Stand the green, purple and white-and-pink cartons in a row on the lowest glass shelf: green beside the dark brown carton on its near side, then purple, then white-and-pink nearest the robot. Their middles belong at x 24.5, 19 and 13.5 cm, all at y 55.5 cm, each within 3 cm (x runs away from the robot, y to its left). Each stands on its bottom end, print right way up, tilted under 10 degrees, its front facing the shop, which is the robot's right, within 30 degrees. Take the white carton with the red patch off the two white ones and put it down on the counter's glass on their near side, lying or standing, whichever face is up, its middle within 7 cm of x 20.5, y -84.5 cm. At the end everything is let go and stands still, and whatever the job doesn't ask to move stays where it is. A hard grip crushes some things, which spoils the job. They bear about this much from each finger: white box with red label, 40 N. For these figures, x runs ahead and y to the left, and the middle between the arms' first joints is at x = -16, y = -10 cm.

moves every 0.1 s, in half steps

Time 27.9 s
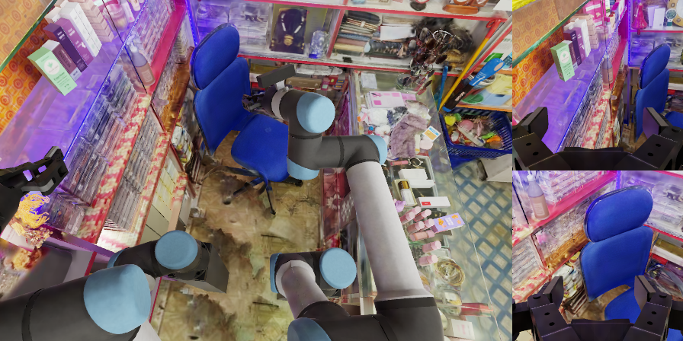C563 R505645389462558572588500547065 L406594307481544588598512516085

R660540497472542487500
R659542494472542489500
R659540492472542489500
R658540490471540493500
R658540490471540493500
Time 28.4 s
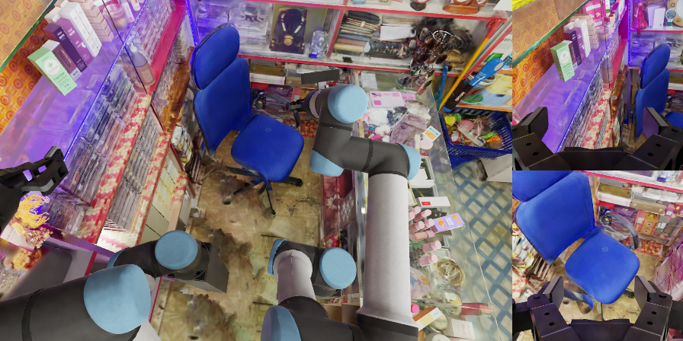C563 R542655388490576564599500516065 L406594307481544588598512516085

R657542487471542498500
R655544485471542498500
R655548480470542501500
R653548480470540503500
R654550476469542505500
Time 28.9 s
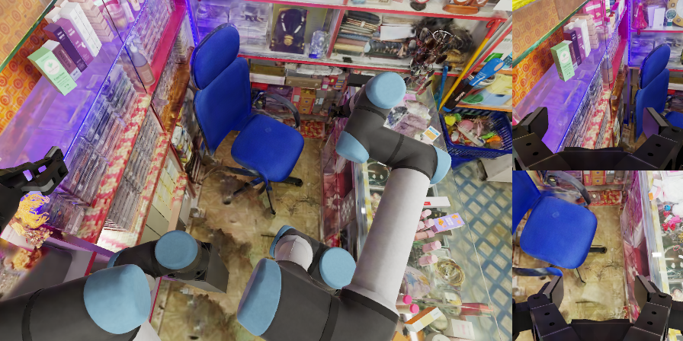C563 R577666384508590544598500483065 L406594307481544588598512516085

R652552475471542506500
R651554471470542508500
R647554470472540510500
R647556465473540513500
R645558463475542513500
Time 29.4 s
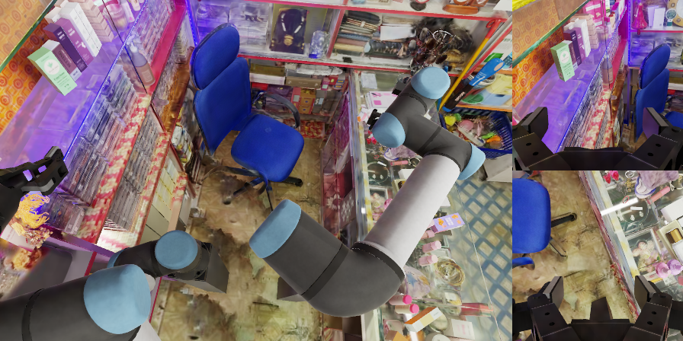C563 R612678377511598519588500452065 L406594307481544588598512516085

R644560460479542514500
R643560458481542513500
R642564454486540512500
R641564451486542512500
R637566448490542512500
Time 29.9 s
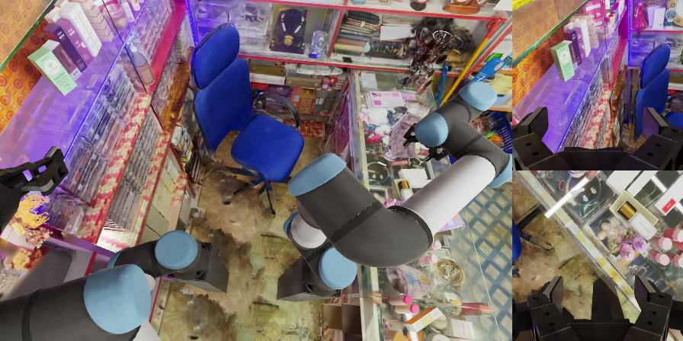C563 R644693366504600504567500426065 L406594307481544588598512516085

R634568445491542508500
R631572440496540505500
R630572437496538505500
R627574434499534504500
R625576434498530501500
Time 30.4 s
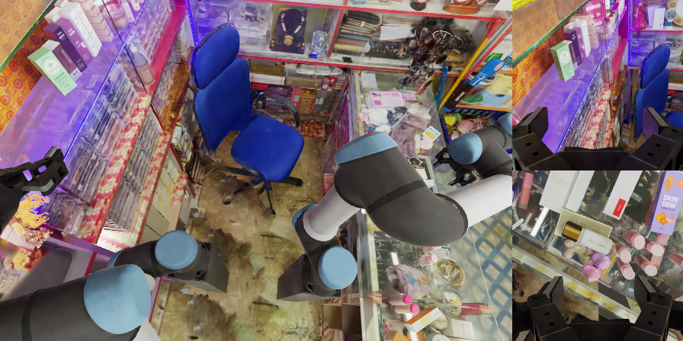C563 R674709352500600500542500409065 L406594307481544588598512516085

R620582430500526500500
R615586426500522500500
R608594422500518500500
R601598422500514500500
R582596431500508500500
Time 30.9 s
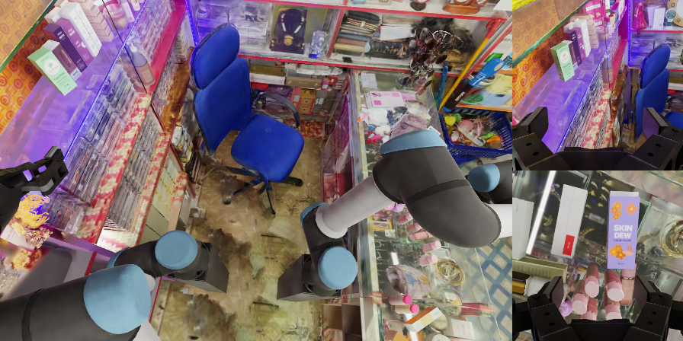C563 R699730335500600500527500404065 L406594307481544588598512516085

R566590443500504500500
R538568464
R522550477
R507524490
R504514495
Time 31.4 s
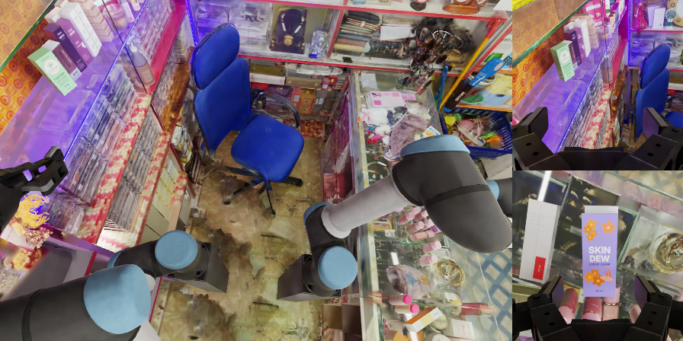C563 R707741328500600500526500403065 L406594307481544588598512516085

R501506498
R500504500
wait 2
R506514500
R514524502
R522556505500502500500
R524580505
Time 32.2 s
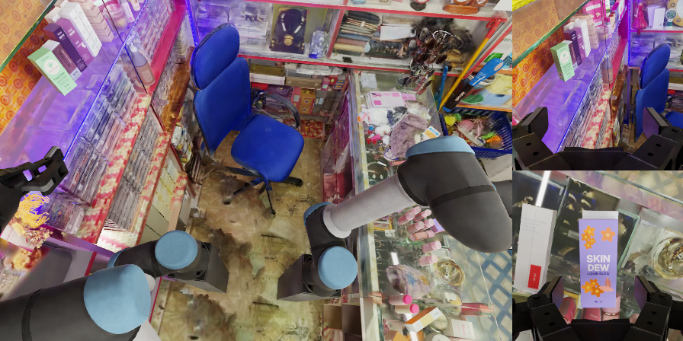C563 R709748329500600500526500403065 L406594307481544588598512516085

R516598503
R508596502
R500578500
R499560502
R498536501
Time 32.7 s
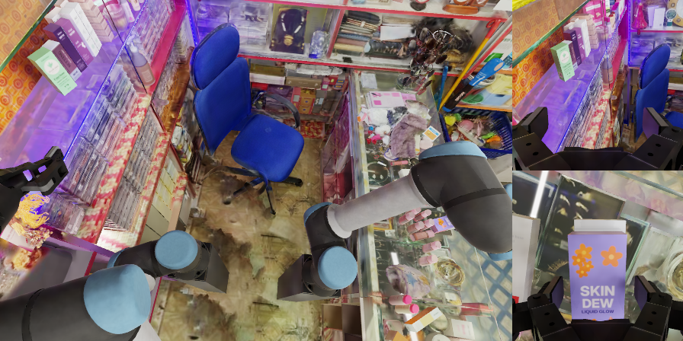C563 R711766329500600500525500403065 L406594307481544588598512516085

R498526501
R496512501
R496508501
R498500499500500500461
R498498499500500500461
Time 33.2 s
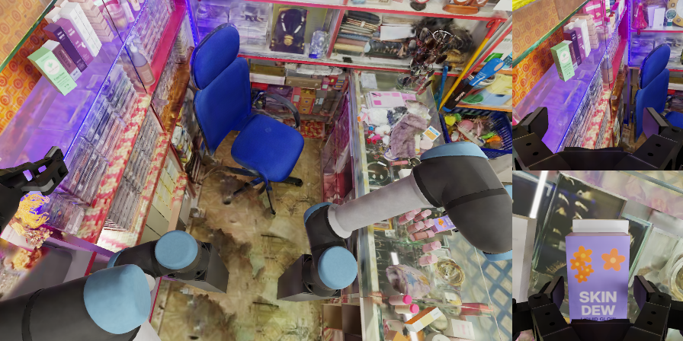C563 R711768329500600500525500403056 L406594307481544588598512516085

R498496501500500500462
R498494501500500500478
R498484501500500500484
R498474501500500500484
R499446502500500500484
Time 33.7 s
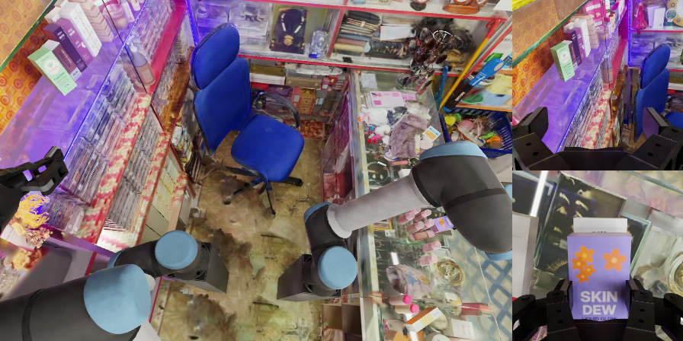C563 R711765329499600500525500403042 L406594307481544588598512516085

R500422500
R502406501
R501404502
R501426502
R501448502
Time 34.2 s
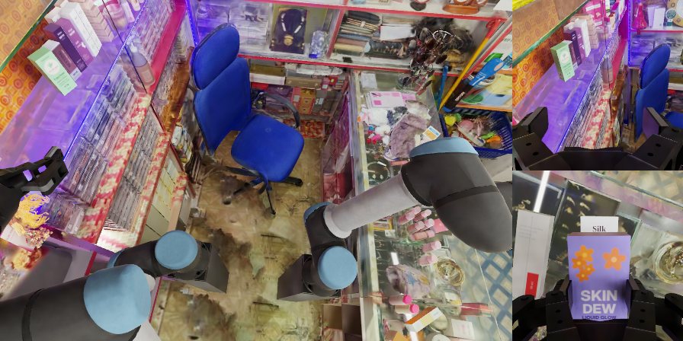C563 R711748329499600500525500403039 L406594307481544588598512516085

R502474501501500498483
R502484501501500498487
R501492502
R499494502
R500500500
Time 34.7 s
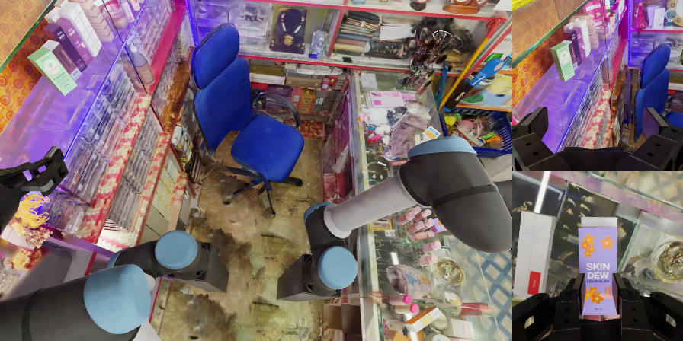C563 R711747329500600500525500403026 L406594307481544588598512516085

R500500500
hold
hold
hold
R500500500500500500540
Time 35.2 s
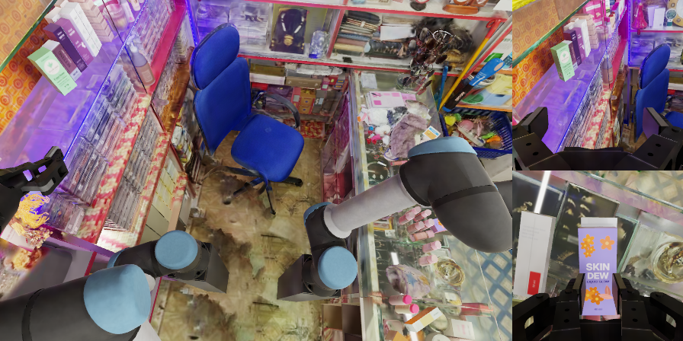C563 R711747329500600500525500403026 L406594307481544588598512516085

R500500500500500500540
R500500500500500500540
R500500500500500500528
R500500500500500500515
hold
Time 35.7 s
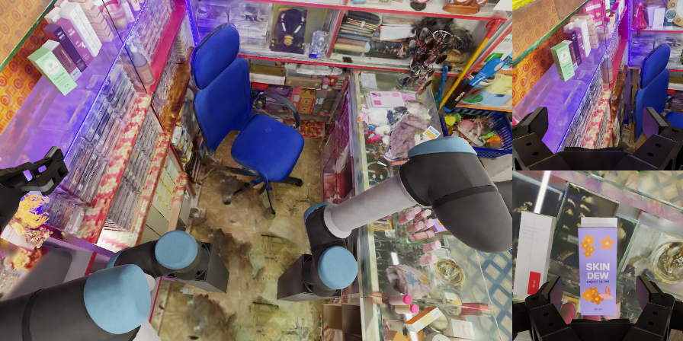C563 R711747329500600500525500403067 L406594307481544588598512516085

hold
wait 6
R498510499
R498522501
R498550501
R498572501
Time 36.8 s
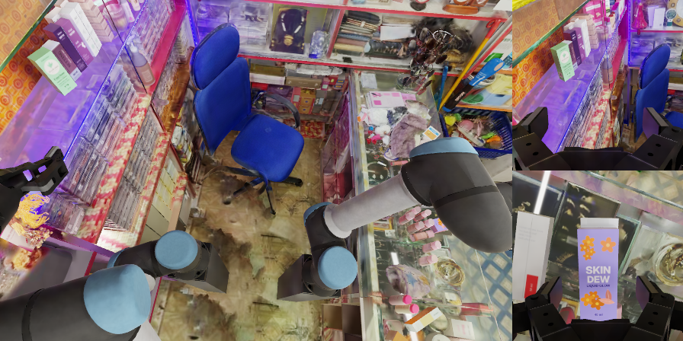C563 R711752329501600500525500403067 L406594307481544588598512516085

R496584499
R496582499
R496566501
R498552501
R498534499
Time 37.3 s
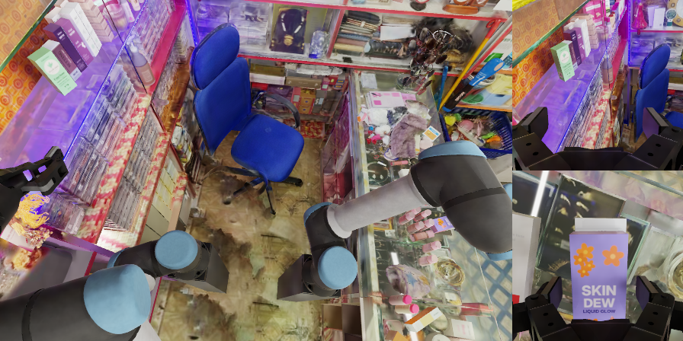C563 R711766329501600500525500403067 L406594307481544588598512516085

R498526499
R496514499
R496510501
R496506499499500502460
R498504499499500502460
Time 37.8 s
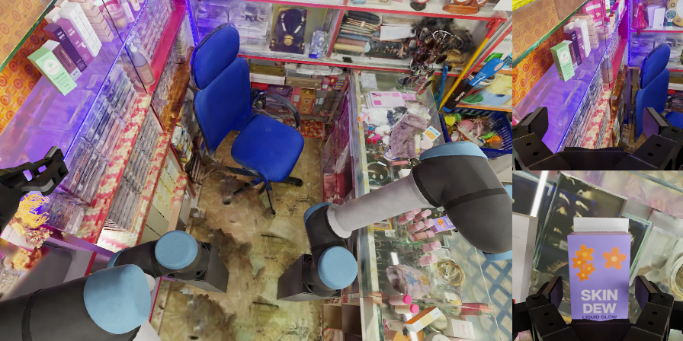C563 R711767329500600500525500403058 L406594307481544588598512516085

R498502499499500502460
R498500499499500502476
R498488499499500502484
R498478499499500502484
R500448500500500500484
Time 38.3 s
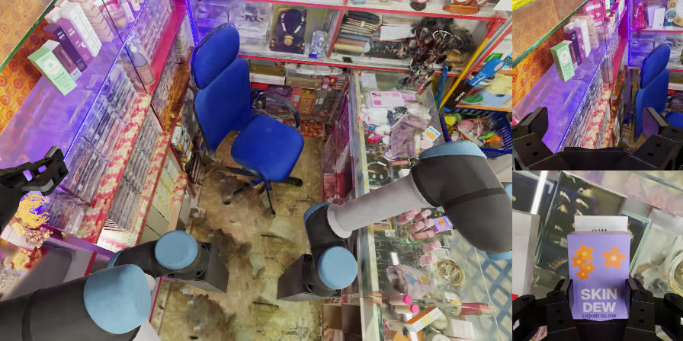C563 R710765329499600500525500403042 L406594307481544588598512516085

R502426501
R504408501
R502408501
R502430501
R502452501
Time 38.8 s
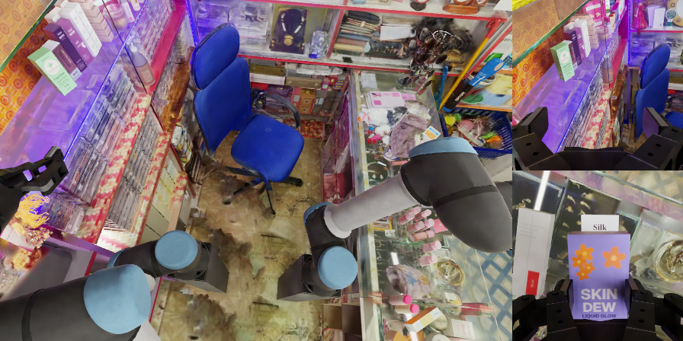C563 R710748329499600500525500403042 L406594307481544588598512516085

R502476501
R502486501
R502494501
R502494501
R502494501
R502494501
R502496501
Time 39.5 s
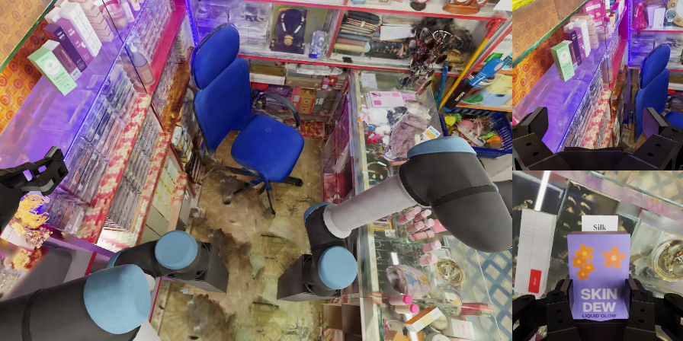C563 R710746329499600500525500403042 L406594307481544588598512516085

hold
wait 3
R496488505
R491476510
R473446525500498500490
R457426539
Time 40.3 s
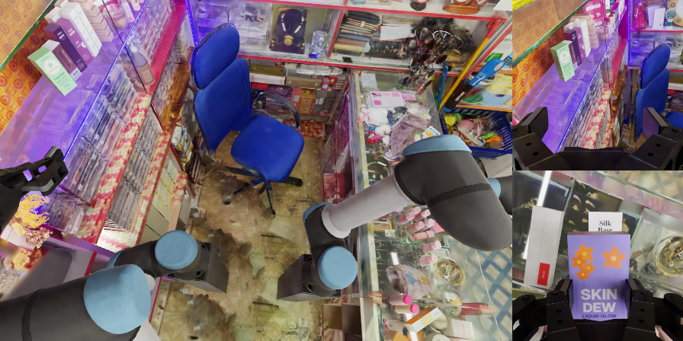C563 R707740332499600500526500403042 L406594307481544588598512516085

R432406559500492500490
R416404568500488500490
R401406572500482500490
R392412572500480500490
R385418567500476500490
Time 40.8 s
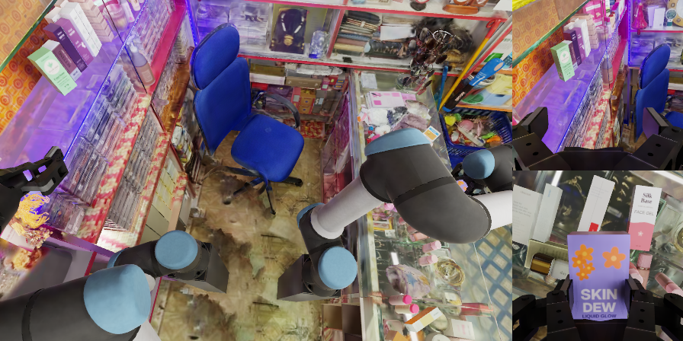C563 R687718347500600500537500407042 L406594307481544588598512516085

R383422567500472500490
R378426563501466498490
R377428561501462496490
R372432557504460493490
R370434554507458492490
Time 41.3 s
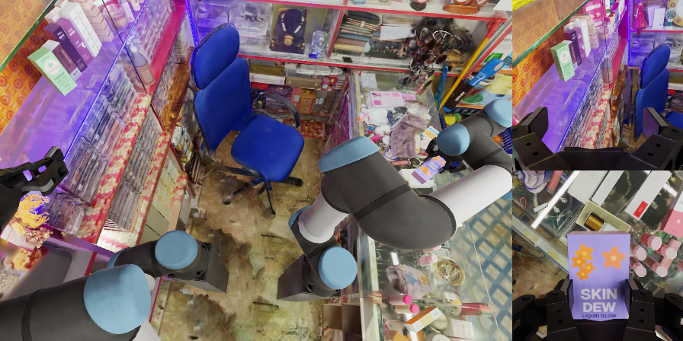C563 R659700362503600502561500421042 L406594307481544588598512516085

R367436551509456490490
R366436547511456491490
R363440544514458488490
R362440541519458487490
R360442539523458486490
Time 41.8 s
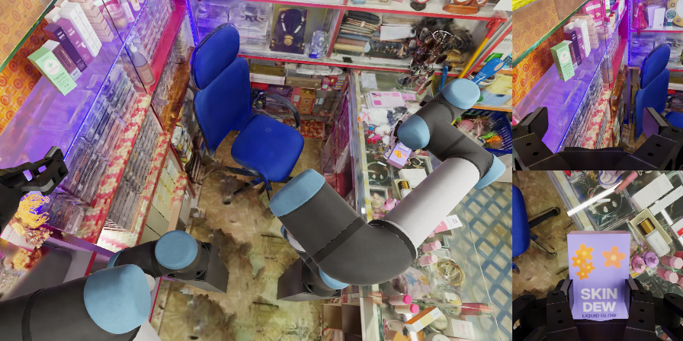C563 R624683373511598518586500449042 L406594307481544588598512516085

R361442537524456489490
R358444532526456489490
R357444529528456490490
R356446527530458490490
R354448524530458492490
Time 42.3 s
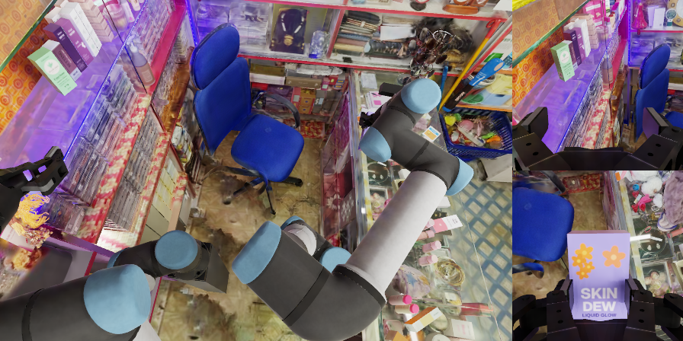C563 R595671380509591541598500478042 L406594307481544588598512516085

R354450520531458495490
R352450517530458497490
R352452513531458501490
R350452511530456503490
R350456506532456506490
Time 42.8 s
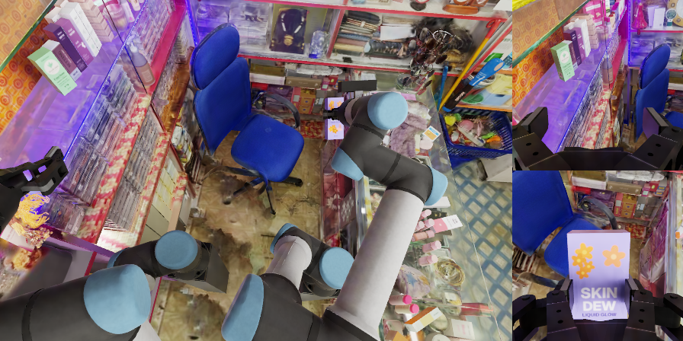C563 R560658383492577563599501513042 L406594307481544588598512516085

R348456506530456505490
R347458501529458507490
R346458497529458509490
R345462492529458513490
R346464490527456515490
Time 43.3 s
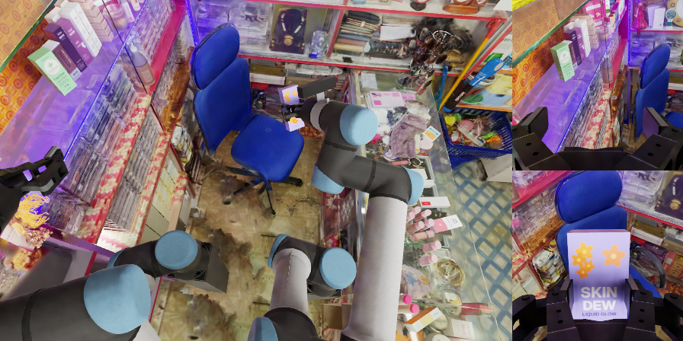C563 R525647382463559572589500545042 L406594307481544588598512516085

R347466489526456516490
R347468489524458518490
R346470484523460520490
R345474482521460521490
R345476480520462523490
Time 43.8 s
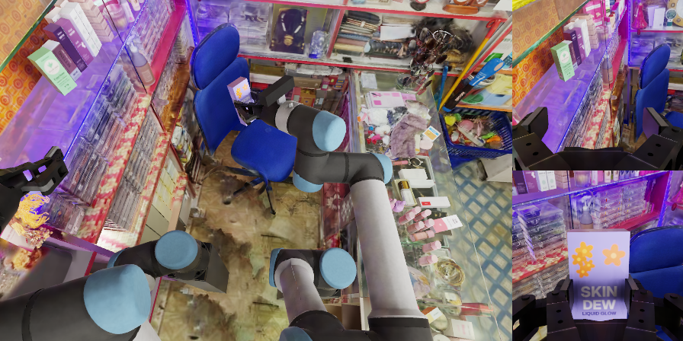C563 R489638378433536565569500572042 L406594307481544588598512516085

R345478480520466525490
R346480478518472524490
R344480475516476524490
R344482475513482521490
R344484475511486520490
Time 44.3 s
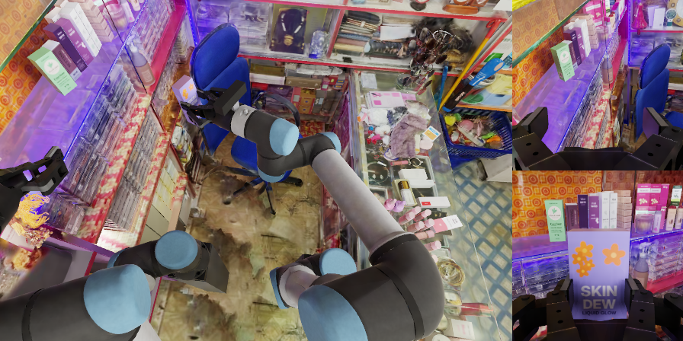C563 R453632372416514553554500584042 L406594307481544588598512516085

R346488478510490516490
R345490480508494515490
R345494482507498512490
R343496481505500510490
R343500487505500506490
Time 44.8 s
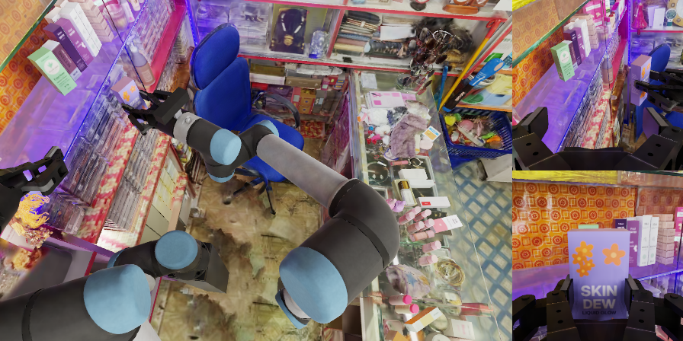C563 R417629367414501551551500586042 L406594307481544588598512516085

R342502491503500505490
R358506498
R374508501
R413510505
R439510507
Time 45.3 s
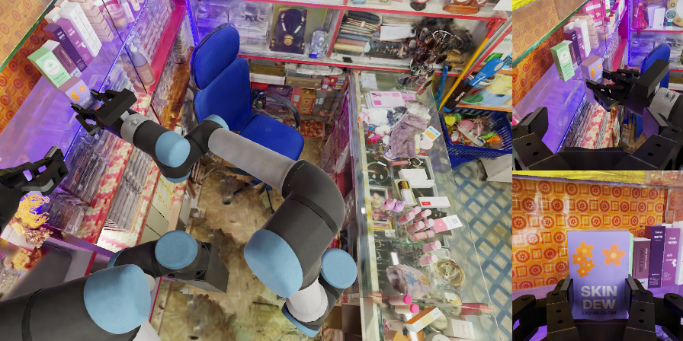C563 R390628366414499551551500586042 L406594307481544588598512516085

R473510506
R488510505
R497512503
R497510503
R497510503
R498510501
